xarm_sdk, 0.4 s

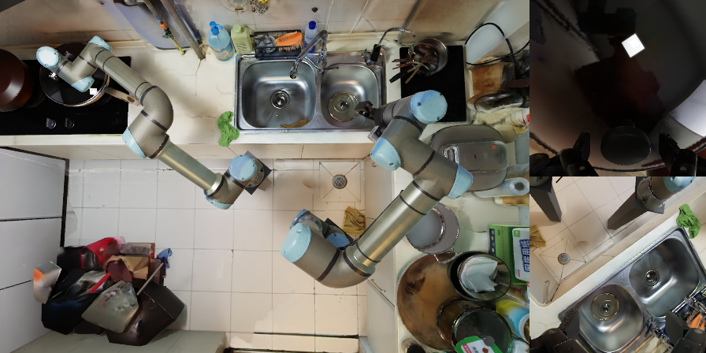R 380 -21 521, -2 26 -96, -8 96 26, 87. L -181 1203 231, -10 52 -85, -99 -14 4, 72. Camera 18 -5 1530, 1 12 -99, 65 -76 -9
right.set_servo_cartesian([380.1, -21.3, 520.6, 164.7, 0.0, -175.1])
right.set_gripper_position(848)
left.set_servo_cartesian([-181.3, 1202.7, 231.1, 177.6, 31.9, -83.4])
left.set_gripper_position(703)

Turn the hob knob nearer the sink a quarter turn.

right.set_servo_cartesian([380.0, -21.2, 520.5, 164.7, 0.0, -175.0])
right.set_gripper_position(847)
left.set_servo_cartesian([-206.5, 1172.1, 273.7, 178.1, 32.5, -85.4])
left.set_gripper_position(635)
